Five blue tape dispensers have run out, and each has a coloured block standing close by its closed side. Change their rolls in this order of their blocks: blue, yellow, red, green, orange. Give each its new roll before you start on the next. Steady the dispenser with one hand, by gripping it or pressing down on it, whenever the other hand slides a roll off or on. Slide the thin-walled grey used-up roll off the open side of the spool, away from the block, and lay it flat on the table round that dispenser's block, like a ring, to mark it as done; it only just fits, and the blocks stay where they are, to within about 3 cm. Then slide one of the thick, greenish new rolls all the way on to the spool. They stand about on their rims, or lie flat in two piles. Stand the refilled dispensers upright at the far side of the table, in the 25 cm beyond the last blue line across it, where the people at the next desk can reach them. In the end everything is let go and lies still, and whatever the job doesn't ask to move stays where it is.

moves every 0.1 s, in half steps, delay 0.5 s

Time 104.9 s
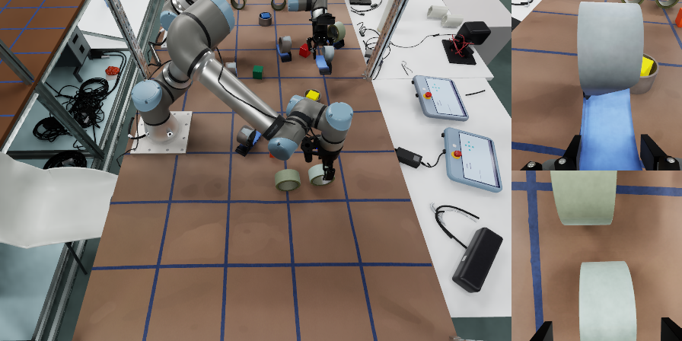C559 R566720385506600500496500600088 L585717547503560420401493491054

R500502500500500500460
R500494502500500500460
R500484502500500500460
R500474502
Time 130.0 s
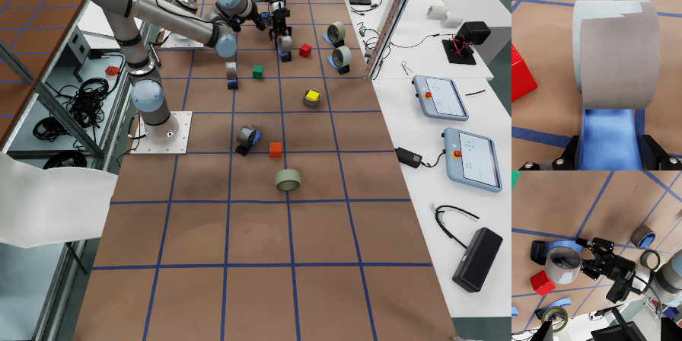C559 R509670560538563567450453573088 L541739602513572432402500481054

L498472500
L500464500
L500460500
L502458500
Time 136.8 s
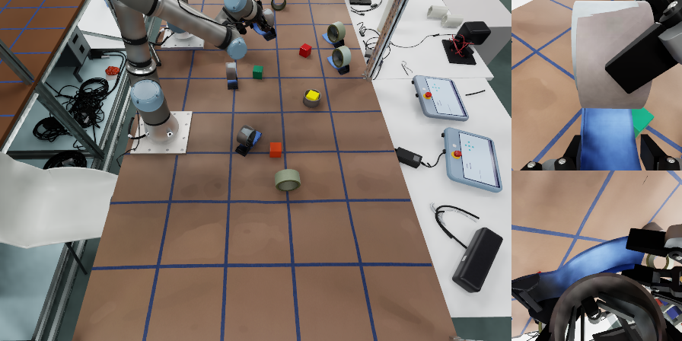C559 R515679569540563566450454574081 L506692578540572443421496439054

R474492483
R467494477
R465496475
R463496473
R463496473
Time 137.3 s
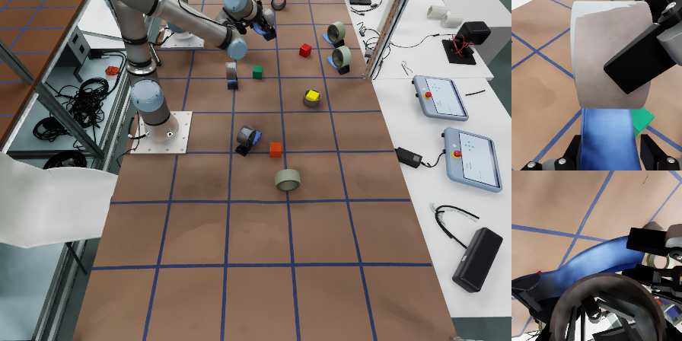C559 R515679569540563566450454574081 L506692578540572443421496439054

R463498473
R463498473
R463498473
R467488477
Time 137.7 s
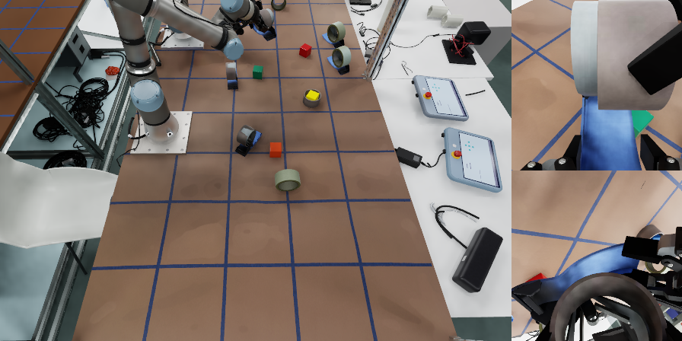C559 R511678567540563566450454574081 L505691578540572443421496439054

R473478481
R480470485
R484464486
R492464482
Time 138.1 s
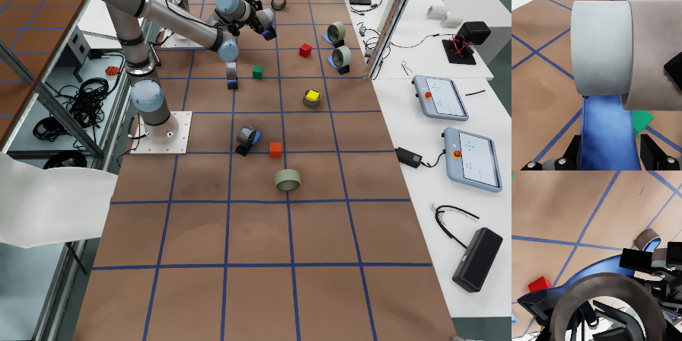C559 R507678564540563566450455574081 L505691578540572443421496439054

R497464476
R505464472
R509464468
R513466466
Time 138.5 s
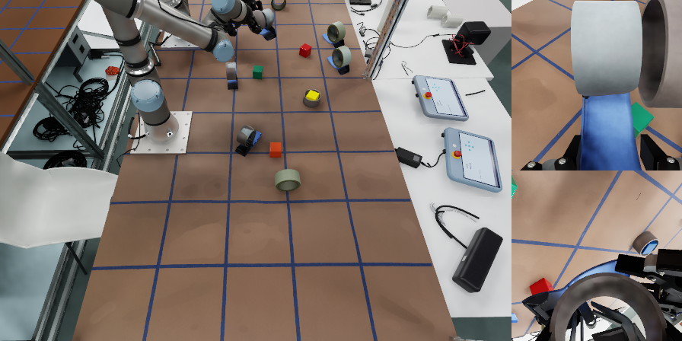C559 R504676562540563566450454574081 L505691578540572443421496439054

R513466466
R513466466
R513466466
R513466466
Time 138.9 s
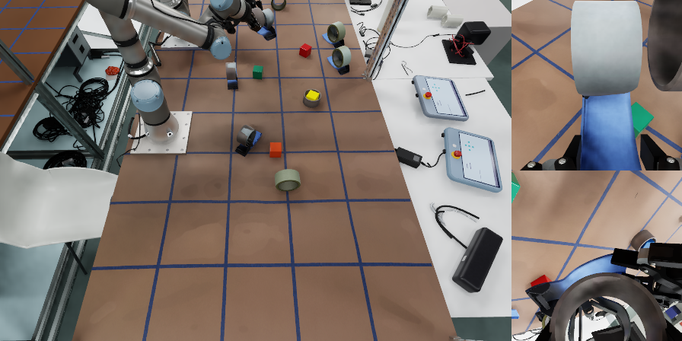C559 R504672560540563566450454574081 L505691578540572443421496439054

R513466464
R513466464
R513466464
R513466466
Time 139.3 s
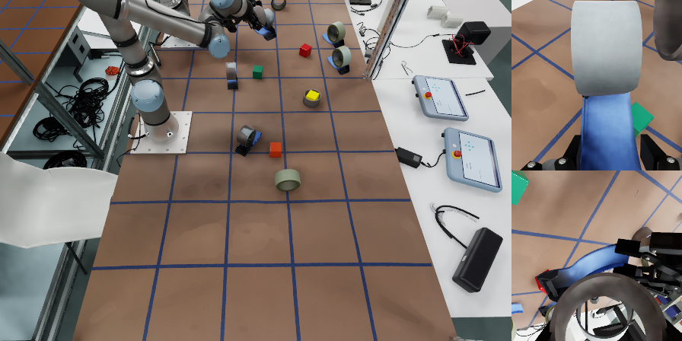C559 R505668556540563566450454574081 L505691578540572443421496439054

R513466466
R513466466
R513466466
R511474472
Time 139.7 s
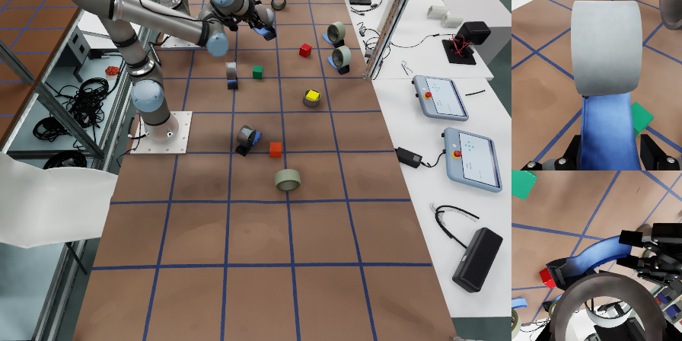C559 R507664552540563566450454574081 L505691578540572443421496439054

R507482480
R504488488
R502494494
R500496496
